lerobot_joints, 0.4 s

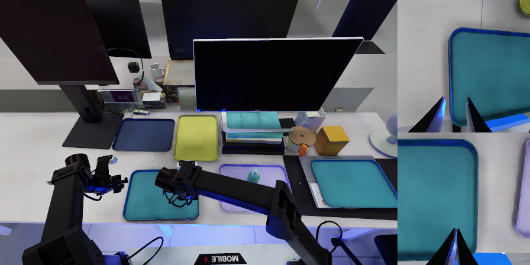R joints 64 129 117 -70 18 64, 251 97 90, 30 -2 -95, -2 -100 1, 0. L joints 27 77 58 -56 23 22, 277 363 114, 32 -26 -91, -1 -96 27, 26. Camera -46 55 826, 62 0 -78, -3 -100 -2
{"right_j1.pos": 64.0, "right_j2.pos": 128.7, "right_j3.pos": 116.7, "right_j4.pos": -69.7, "right_j5.pos": 18.4, "right_j6.pos": 64.0, "right_grip.pos": 0, "left_j1.pos": 26.6, "left_j2.pos": 77.3, "left_j3.pos": 58.3, "left_j4.pos": -56.1, "left_j5.pos": 23.3, "left_j6.pos": 21.8, "left_grip.pos": 29}

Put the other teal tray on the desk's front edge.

{"right_j1.pos": 64.0, "right_j2.pos": 128.7, "right_j3.pos": 116.7, "right_j4.pos": -69.7, "right_j5.pos": 18.5, "right_j6.pos": 64.0, "right_grip.pos": 0, "left_j1.pos": 26.2, "left_j2.pos": 80.6, "left_j3.pos": 50.9, "left_j4.pos": -45.1, "left_j5.pos": 23.2, "left_j6.pos": 21.3, "left_grip.pos": 30}
